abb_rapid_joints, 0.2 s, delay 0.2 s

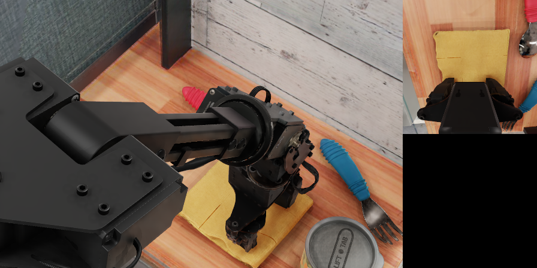R joints -3 14 33 -1 43 -90, 283 -17 21, 2 0 -100, 100 -4 2, 49. Camera 14 -155 601, 44 36 -82, 63 -78 0
MoveAbsJ [-2.8,13.6,32.6,-0.8,42.6,-90.0], vmax, fine, tool0;
g_MoveTo 49.2;

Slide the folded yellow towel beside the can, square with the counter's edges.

MoveAbsJ [-3.4,14.2,31.7,-0.3,43.1,-92.8], vmax, fine, tool0;
